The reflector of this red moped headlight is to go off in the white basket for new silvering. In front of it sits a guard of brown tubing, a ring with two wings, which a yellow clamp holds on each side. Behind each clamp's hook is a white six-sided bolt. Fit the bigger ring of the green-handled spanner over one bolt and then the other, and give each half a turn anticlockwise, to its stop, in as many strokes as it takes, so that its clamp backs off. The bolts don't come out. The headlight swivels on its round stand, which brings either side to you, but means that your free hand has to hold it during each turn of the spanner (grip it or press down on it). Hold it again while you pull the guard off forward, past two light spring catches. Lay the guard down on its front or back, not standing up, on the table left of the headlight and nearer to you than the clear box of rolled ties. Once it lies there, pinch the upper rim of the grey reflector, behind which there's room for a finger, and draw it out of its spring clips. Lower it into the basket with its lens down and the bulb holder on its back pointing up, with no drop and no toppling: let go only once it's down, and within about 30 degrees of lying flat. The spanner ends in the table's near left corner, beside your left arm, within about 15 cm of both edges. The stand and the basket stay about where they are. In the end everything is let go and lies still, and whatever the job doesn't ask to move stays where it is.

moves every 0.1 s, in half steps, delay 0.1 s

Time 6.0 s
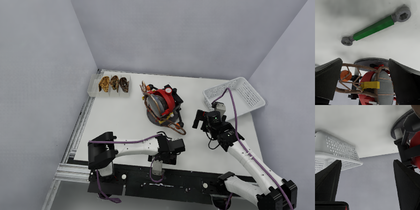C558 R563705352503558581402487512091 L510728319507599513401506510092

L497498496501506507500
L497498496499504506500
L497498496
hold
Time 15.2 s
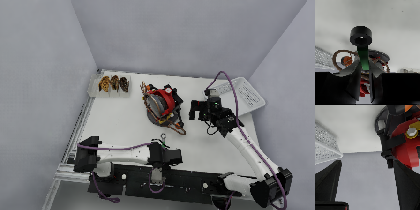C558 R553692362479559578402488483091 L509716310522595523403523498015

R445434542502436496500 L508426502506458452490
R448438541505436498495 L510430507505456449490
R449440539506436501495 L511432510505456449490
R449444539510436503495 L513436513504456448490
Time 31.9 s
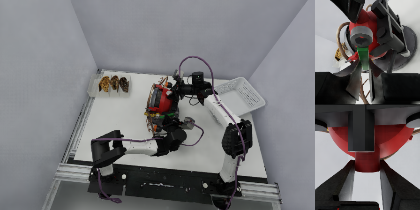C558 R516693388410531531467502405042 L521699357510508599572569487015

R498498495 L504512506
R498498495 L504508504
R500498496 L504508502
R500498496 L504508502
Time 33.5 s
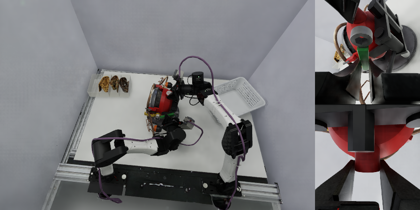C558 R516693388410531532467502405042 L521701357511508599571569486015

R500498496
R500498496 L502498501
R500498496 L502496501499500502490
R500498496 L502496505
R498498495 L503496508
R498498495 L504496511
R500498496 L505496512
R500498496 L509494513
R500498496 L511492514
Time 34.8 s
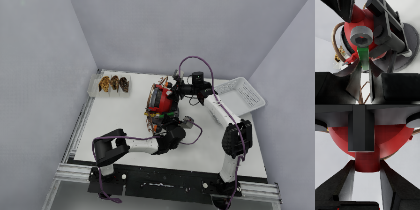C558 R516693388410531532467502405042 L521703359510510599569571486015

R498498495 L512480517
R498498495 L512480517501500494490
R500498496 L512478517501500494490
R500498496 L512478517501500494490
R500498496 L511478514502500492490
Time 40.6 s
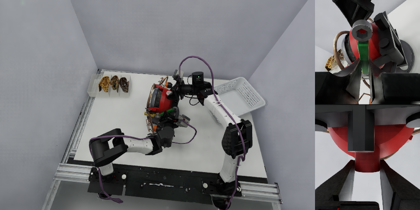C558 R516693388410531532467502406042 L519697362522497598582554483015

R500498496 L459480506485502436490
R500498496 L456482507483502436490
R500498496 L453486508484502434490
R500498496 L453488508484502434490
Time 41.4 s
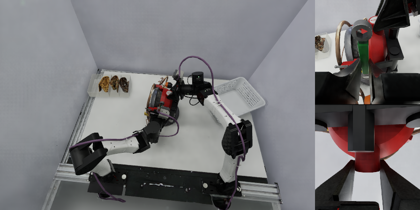C558 R516693388410531532467502406042 L507692364522498598597504478015

R498498495 L453508508481500435490
R498498495 L453510508482500433490
R500498496 L454516506482500433490
R500498496 L456518507482502433490
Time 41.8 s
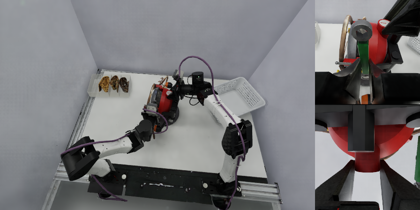C558 R516693388410531532467502406042 L501692366522499598595477478015

R500498496 L459522506482500433490
R498498495 L459526506482500433490
R498498495 L464528504483500436490
R498498495 L467528504483500440490
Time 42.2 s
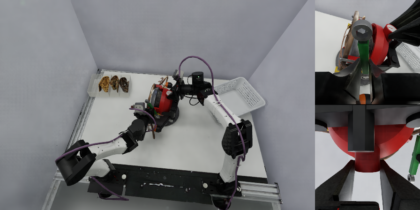C558 R516693388410531532467502406042 L495693367522499598585451480015

R500498496 L472526502486502448490
R498498495 L482522500487502462490
R498498495 L487518498491500473490
R497498496 L492514498493500483490
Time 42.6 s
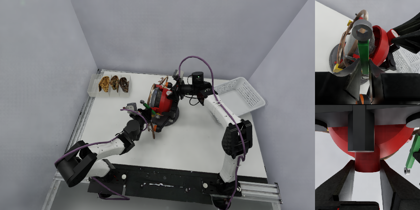C558 R516693388410531532467502406042 L491695368521499598576438483015

R498498495 L493512496492500485490
R500498496 L500508496496500496490
R500498496 L504504496496500503490
R500498496 L510498494500500513490
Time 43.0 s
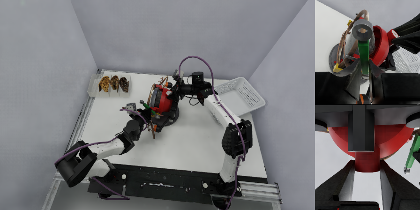C558 R516693388410531532467502406042 L491695368521499598576437483015

R498498495 L515494492501500521490
R497498496 L512494495502500519490
R497498496 L511498496499500515490
R500498496 L506500496500500509490
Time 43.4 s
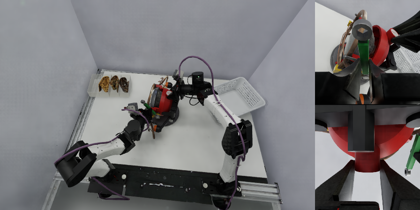C558 R516693388410531532467502406042 L492694367521499598579442482015

R500498496 L506500496499500506490
R499498497 L504502497499500506490
R498498495 L504502497497500505490
R497498496 L504502497
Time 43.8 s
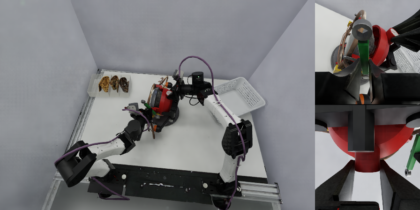C558 R516693388410531532467502406042 L493694367521499598580443482015

R498498495 L504502497
R500498496 L502502496
R500498496 L502502496
R498498495
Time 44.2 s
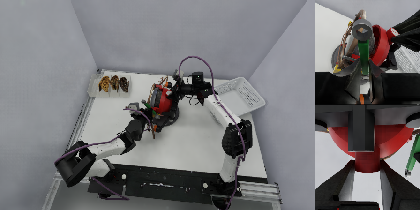C558 R516693388410531532467502406042 L493694367520500598581444483015

R498498495
R498498495
R498498495
R499498497
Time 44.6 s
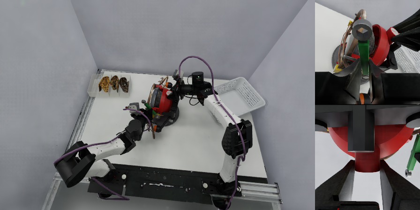C558 R516693388410531532467502406042 L493694367520500598581444483015

R499498497 L498500499
R498498495 L496500494
R498498495 L496502489
R498498495 L495502484
R499498497 L495504479
R500498496 L492506476
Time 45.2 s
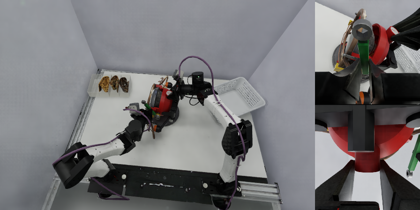C558 R516693388410531532467502406042 L493694366521501598582445483015

R498498495 L491508473
R498498495 L488514474
R497498496 L484522474
R498498495 L492520480502494519490
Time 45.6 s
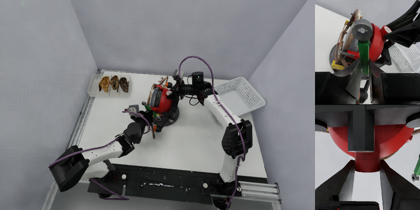C558 R516693388410531532467502406042 L494691362523498597580443480015

R500498496 L501518485505492534490
R499498497 L512514490509492549490
R498498495 L516508495510490556490
R498498495 L520502501512490560490
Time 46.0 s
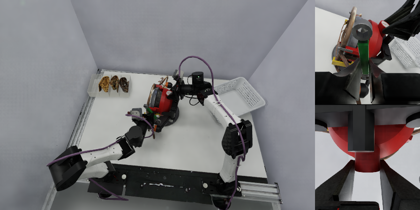C558 R516693388410531532467502406042 L498691358523497597588459478015

R498498495 L521502502513490563490
R499498497 L520510501512490564490
R500498496 L521514499512492564490
R498498495 L522514500512492564490
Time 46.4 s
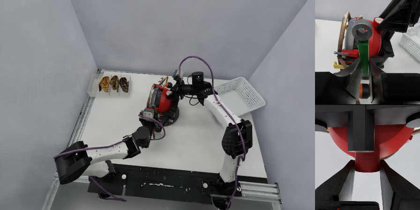C558 R516693388410531532467502406042 L504690356523497597596485476015

R498498495 L522512500513492563490
R497498496 L524512501515492564490
R499498497 L525514499516492562490
R500498496 L523514498517492560490
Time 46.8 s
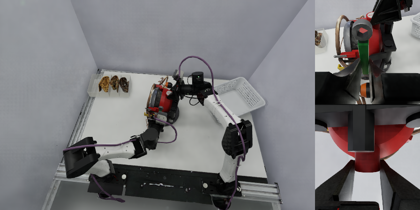C558 R516693388410531532467502406042 L510692355524498597596512476015

R498498495 L523512498516494557490
R498498495 L523512498516494557490
R497498496 L522512500517494555490
R499498497 L522518500516494557490
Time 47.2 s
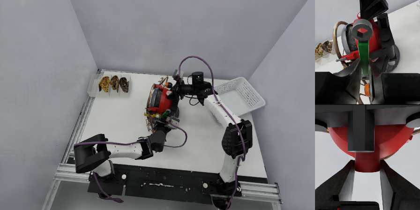C558 R516693388410531532467502406042 L515695354525498597590539478015

R500498496 L521524497516494557490
R500498496 L521526499516494557490
R497498496 L521526499516494557490
R498498495 L518528500516494557490
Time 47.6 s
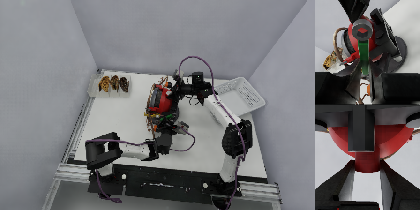C558 R516693388410531532467502406042 L520699353525498597576563482015

R498498495 L516528499516494557490
R500498496 L514530498517496555490
R500498496 L512532499516496557490
R498498495 L510534498516496557490
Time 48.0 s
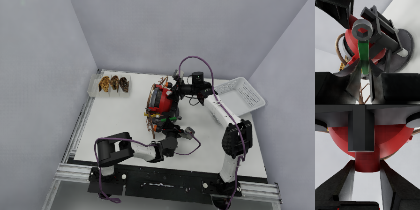C558 R516693388410531532467502406042 L524705352526498597556582487015

R498498495 L507536499516496557490
R497498496 L507536499517496555490
R497498496 L504538500517496555490
R500498496 L500526500513496540490
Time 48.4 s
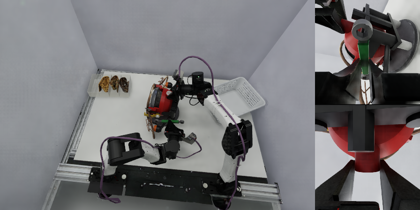C558 R516693388410531532467502406042 L526711352527499596532595493015

R500498496 L497524501513496538490
R500498496 L495520502510496534490
R498498495 L496524503510496534490
R498498495 L496526500508496529490
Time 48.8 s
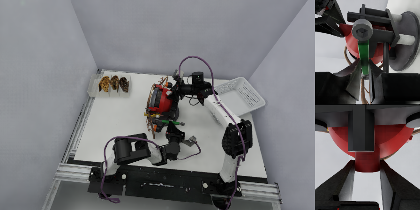C558 R516693388410531532467502406042 L526714352526498596516599497015

R497498496 L496520504506496519490
R498498495 L496512509504496511490
R498498495 L496508512502498505490
R500498496 L496510516
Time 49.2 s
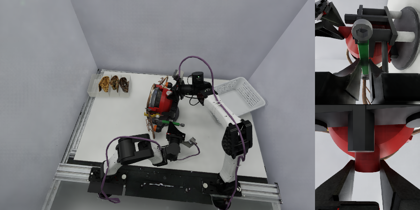C558 R516693388410531532467502406042 L527715352526498596509600500015

R499498497 L496512518
R497498496 L496514518
R498498495 L495514515
R498498495 L492516516499498506490
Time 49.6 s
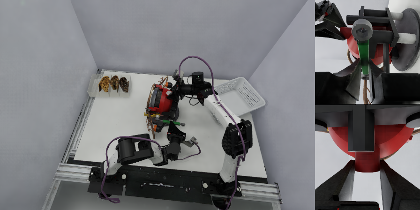C558 R516693388410531532467502406042 L527714352526497596510599500015

R499498497 L493518514499498506490
R499498497 L493518514499498506490
R500498496 L493518514499498506490
R498498495 L494518513499498506490
R497498496 L497514505
R497498496 L502506501
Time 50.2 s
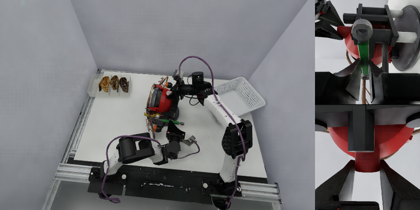C558 R516693388410531532467502406042 L526717354524498597508600500015

R499498497
R500498496
R500498496
R497498496
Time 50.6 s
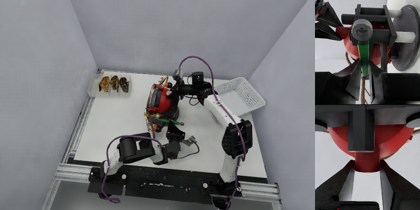C558 R516693388410531532467502406042 L527717354525498597507600500015

R498498495
R498498495 L500498500501500498490
R499498497 L501498503500502496490
R499498497 L502498505
R497498496 L503498508
R498498495 L502498510
R500498496 L501498512
R499498497 L502498514
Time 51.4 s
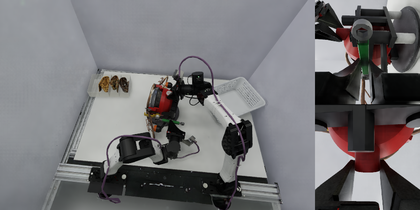C558 R516693388410531532467502406042 L527717355526498597508600500015

R498498495 L503498517
R497498496 L502500519
R497498496 L504502520
R498498495 L504504513
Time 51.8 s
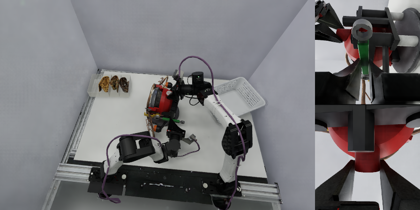C558 R516693388410531532467502406042 L527716357526498597509600500015

R500498496 L504502511
R499498497 L503502508
R497498496 L502502505
R498498495 L500502504
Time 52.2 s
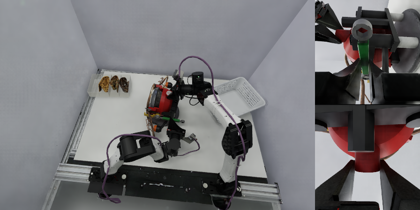C558 R516693388410531532467502406042 L527716358526498597509600500015

R497498496 L500502504
R500498496 L500502504
R500498496
R500498496
R498498495
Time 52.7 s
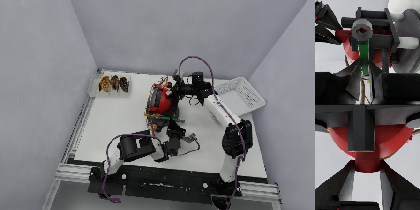C558 R516693388410531532467502406042 L528716359526498597509600500015

R497498496
R499498497
R500498496
R497498496 L498488499497500483490
R498498495 L496476500492500467490
R499498497 L494466499488500452490
R499498497 L489456499486500439490
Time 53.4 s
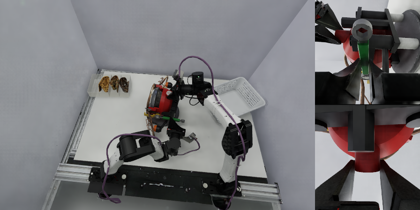C558 R516693388410531532467502406042 L528715359526498597515599498015

R497498496 L487454500484500434490
R498498495 L482450500484500429490
R498498495 L478450500486500426490
R500498496 L476452499486500426490
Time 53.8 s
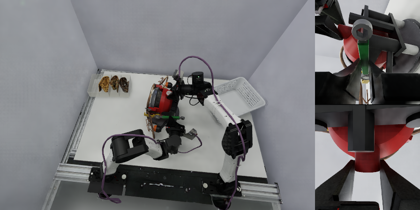C558 R516693388410531532467502406042 L527709359524499597538592492015

R498498495 L471454499486500426490
R498498495 L469456500486502426490
R497498496 L466458501484502425490
R498498495 L463462502486500426490
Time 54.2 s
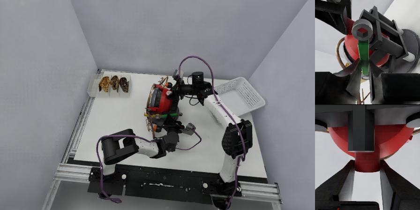C558 R516693388410531532467502406042 L524703359524498597561578486015

R499498497 L462466504485500428490
R499498497 L460468504485500428490
R498498495 L457472505485500428490
R498498495 L457474505485500428490
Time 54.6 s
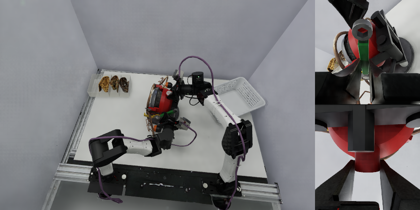C558 R516693388410531532467502406042 L519697360524498597581556481015

R497498496 L456478507484498429490
R499498497 L456482507484498429490
R500498496 L453486508484498429490
R498498495 L453490508486498430490
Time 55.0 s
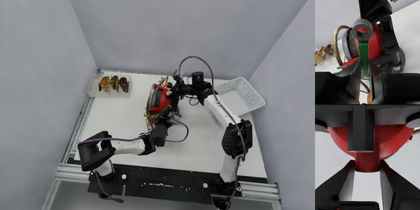C558 R516693388410531532467502406042 L513694361523498597593530479015

R499498497 L453494508486498430490
R498498495 L453496508486498430490
R498498495 L453502508486498430490
R498498495 L453504510483498431490
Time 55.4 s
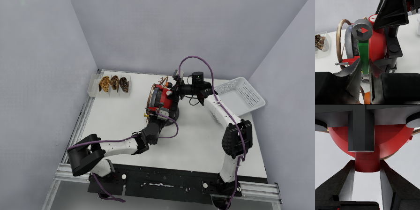C558 R516693388410531532467502406042 L507692362522498597597502478015

R499498497 L457508510484498434490
R499498497 L462510508485498441490
R498498495 L469510504488498449490
R498498495 L477510502490498462490
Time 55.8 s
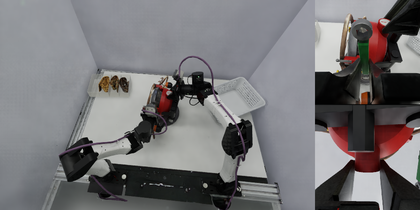C558 R516693388410531532467502406042 L501692364521499598595477479015

R497498496 L479510501493498465490
R498498495 L479512501493500465490
R497498496 L478512500492500462490
R499498497 L478514500491500460490
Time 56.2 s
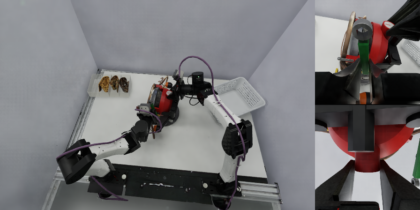C558 R516693388410531532467502406042 L497692365521499598591463480015

R499498497 L483512498494500468490
R500498496 L488510496496500476490
R497498496 L493508496497500483490
R497498496 L494508495496498485490
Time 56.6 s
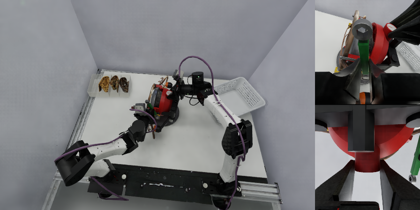C558 R516693388410531532467502406042 L496693365521499598589458481015

R498498495 L496508496496498485490
R499498497 L496508496496498485490
R499498497 L495506497497500487490
R497498496 L495506497496500489490
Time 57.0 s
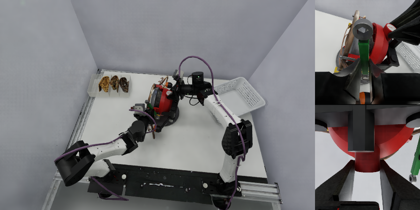C558 R516693388410531532467502406042 L496693365521498598587455480015

R498498495 L496506498497500492490
R498498495 L497506501496498494490
R500498496 L497506501
R497498496 L497506501
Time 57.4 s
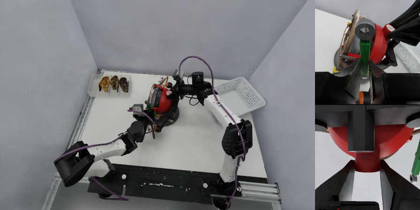C558 R516693388410531532467501406042 L496693365521498598586452481016

R497498496 L497506501
R498498495 L497506501
R500498496 L499506502
R500498496 L500506500
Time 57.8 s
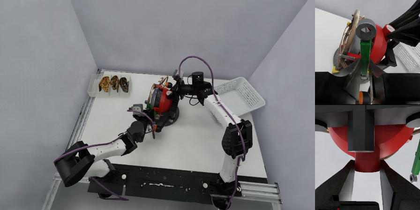C558 R516693388410531532467501406042 L496693365521498598585451481016

R498498495 L500506500
R497498496 L500506500
R497498496 L500504500
R499498497 L505502498501500512490
R499498497 L513500497504500520490
R498498495 L515498496505500525490
R497498496 L517496497506498532490
R498498495 L522494496507500539490
R500498496 L525492495509502545490
R499498497 L523492494509504540490
